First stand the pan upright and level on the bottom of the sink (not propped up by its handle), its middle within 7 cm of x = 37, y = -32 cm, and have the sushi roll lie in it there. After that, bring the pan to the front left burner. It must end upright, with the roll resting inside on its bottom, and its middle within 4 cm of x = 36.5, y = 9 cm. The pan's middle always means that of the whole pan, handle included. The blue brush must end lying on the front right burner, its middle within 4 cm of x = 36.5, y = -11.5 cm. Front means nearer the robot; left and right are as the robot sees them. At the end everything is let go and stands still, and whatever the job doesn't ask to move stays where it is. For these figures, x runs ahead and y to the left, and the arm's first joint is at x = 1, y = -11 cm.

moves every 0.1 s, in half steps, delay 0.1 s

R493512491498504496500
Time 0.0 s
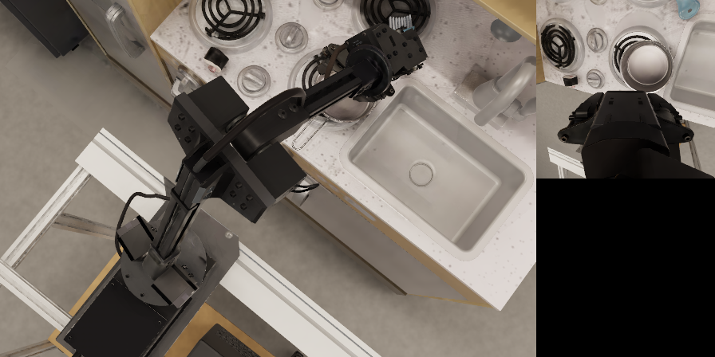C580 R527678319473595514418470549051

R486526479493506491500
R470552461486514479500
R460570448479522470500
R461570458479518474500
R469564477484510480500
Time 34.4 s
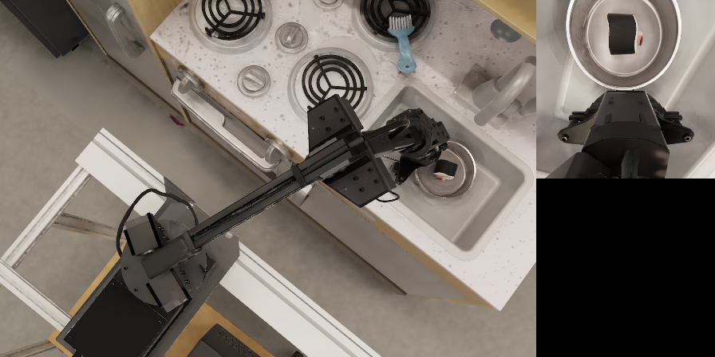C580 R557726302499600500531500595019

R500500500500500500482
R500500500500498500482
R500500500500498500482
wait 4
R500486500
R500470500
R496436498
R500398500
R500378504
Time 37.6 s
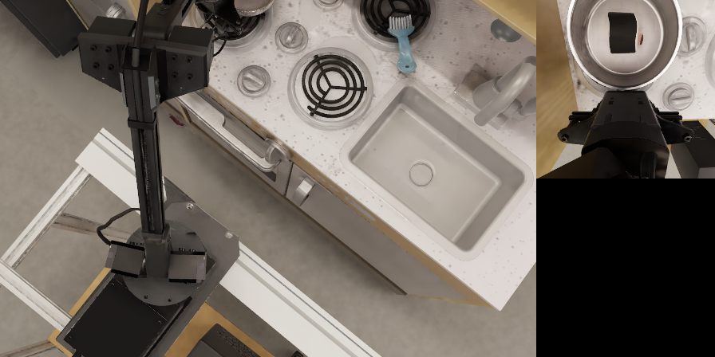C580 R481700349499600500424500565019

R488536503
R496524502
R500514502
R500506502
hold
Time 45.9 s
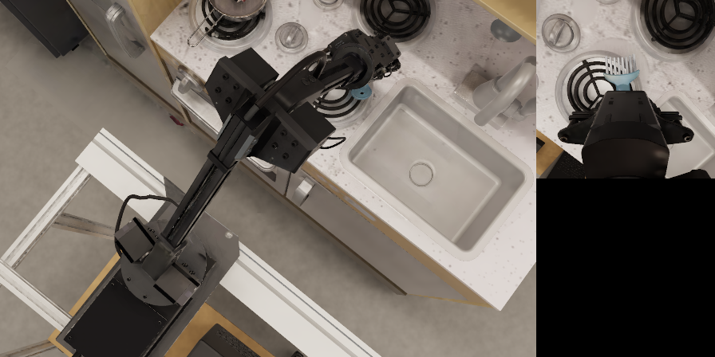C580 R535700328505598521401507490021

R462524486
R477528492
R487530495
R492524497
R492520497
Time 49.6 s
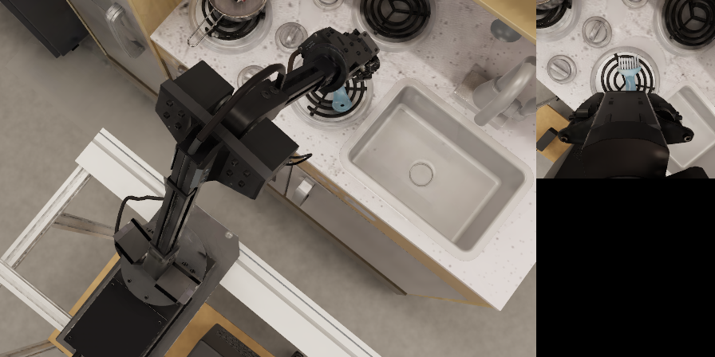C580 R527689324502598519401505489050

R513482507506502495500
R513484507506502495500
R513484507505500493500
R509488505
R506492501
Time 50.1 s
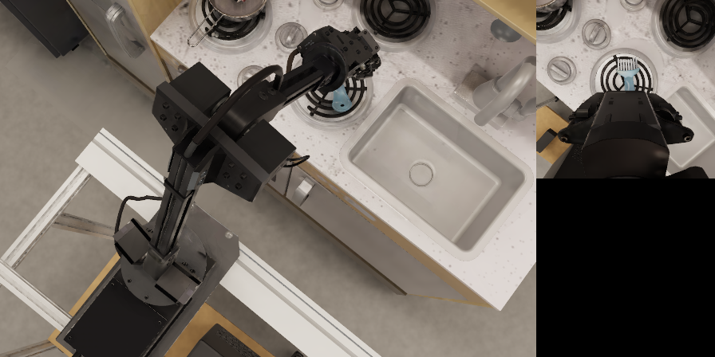C580 R527688325504598520401506489050

R504496502
R504498502
hold
hold
hold
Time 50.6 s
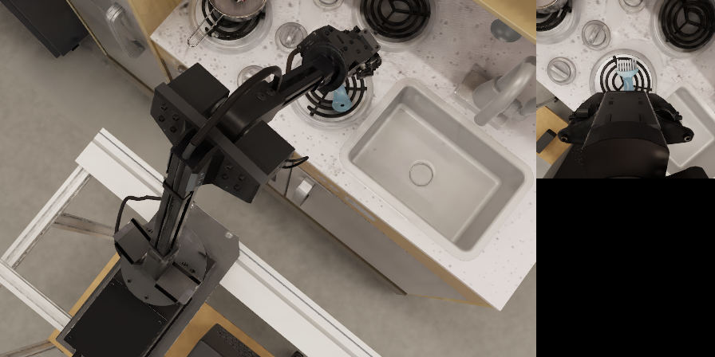C580 R527688325504598521401506488050

hold
hold
hold
hold
hold
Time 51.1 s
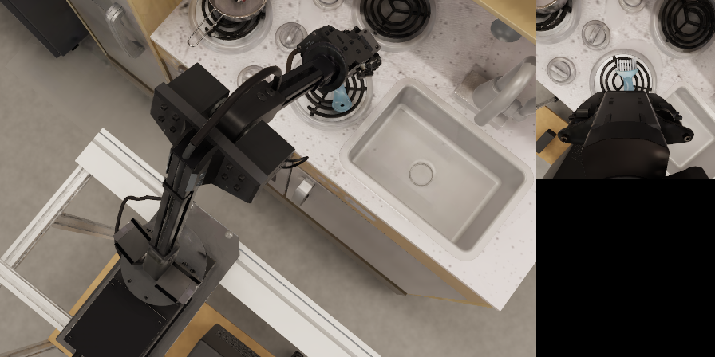C580 R527688325504598521401506488050

hold
hold
hold
hold
hold
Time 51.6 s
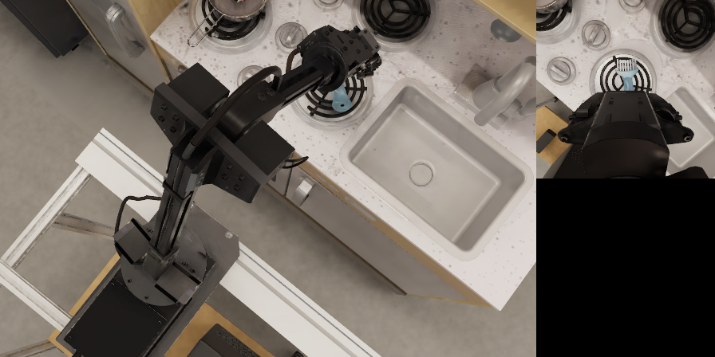C580 R527688325504598521401506488050

done
